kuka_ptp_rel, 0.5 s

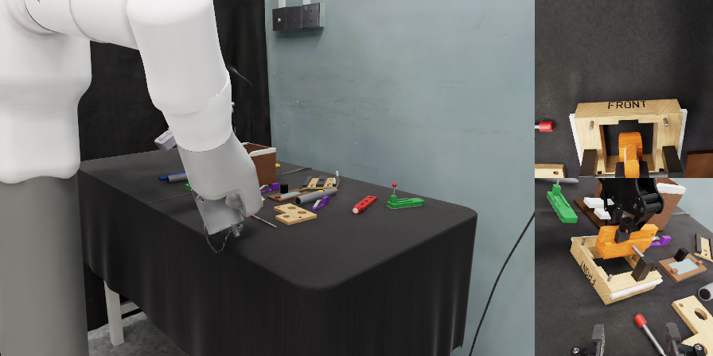R joints 29 81 -92 -103 20 -38 -17, 318 -223 60, 65 71 -28, 76 -54 37, 53. L joints -93 -6 116 -78 9 -2 -65, 383 -94 78, 21 0 -98, 1 100 0, 11. Camera -209 -975 360, 61 75 -26, 77 -63 -1

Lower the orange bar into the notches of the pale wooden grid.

R: GRIP(53.5)
L: PTP_REL {A1 0.81, A2 -0.33, A3 0.50, A4 0.58, A5 0.47, A6 0.15, A7 0.50}
L: GRIP(0.0)
